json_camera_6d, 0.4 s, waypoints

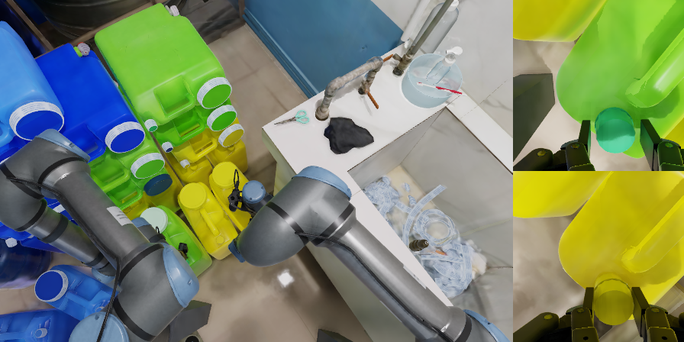R -2 172 1345, 2 34 94, 19 -92 33, 33. L -291 367 1296, 2 34 94, 22 -92 33, 43. Camera 877, -2 -35 -94
{"right": {"position": [-0.002, 0.172, 1.345], "rotation": [-0.982, -0.167, 0.085, 0.186, -0.924, 0.335], "gripper": 0.033}, "left": {"position": [-0.291, 0.367, 1.296], "rotation": [-0.975, -0.201, 0.093, 0.220, -0.917, 0.332], "gripper": 0.043}}

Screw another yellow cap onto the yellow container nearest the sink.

{"right": {"position": [0.000, 0.178, 1.355], "rotation": [-0.982, -0.168, 0.084, 0.186, -0.924, 0.334], "gripper": 0.046}, "left": {"position": [-0.291, 0.367, 1.296], "rotation": [-0.974, -0.205, 0.095, 0.225, -0.916, 0.331], "gripper": 0.001}}
